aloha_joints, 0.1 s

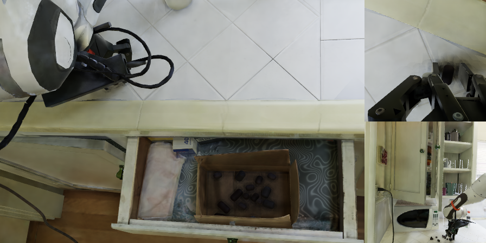R joints 1 23 -14 -113 8 136 -12, 596 -137 21, -1 0 -100, 12 99 0, 33. Camera 174 -311 711, 38 11 -92, -35 -90 -26
[0.013, 0.402, -0.251, -1.973, 0.139, 2.375, -0.204, 0.38]

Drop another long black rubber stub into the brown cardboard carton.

[0.013, 0.402, -0.251, -1.973, 0.139, 2.374, -0.204, 0.00]
